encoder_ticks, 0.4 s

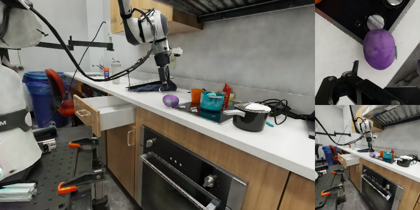R joints -33 33 65 -118 -57 128 -80, 562 246 106, 24 -11 -97, -57 -82 -4, 89. Camera 214 -458 229, 37 89 -27, 93 -37 6
1674,2420,2784,705,1405,3505,1133,89

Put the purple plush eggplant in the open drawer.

1679,2432,2779,716,1401,3506,1128,89
